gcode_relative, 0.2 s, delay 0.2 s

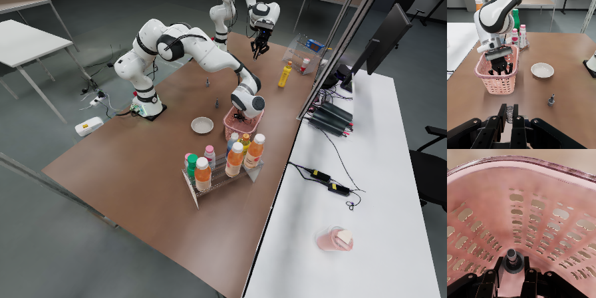R 611 -317 68, -33 45 -83, 83 56 -3, 32. L 531 -5 343, 5 -82 -58, -100 -6 0, 13. Camera 844 -1156 876, -22 55 -81, 88 46 7

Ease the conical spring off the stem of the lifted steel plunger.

T1 G91 G1 X0.3 Y-0.2 Z-3.5 A0.0 B-0.2 C-0.2 S0.1
T2 G91 G1 X0.0 Y0.0 Z0.0 A0.0 B0.0 C0.0 S0.2
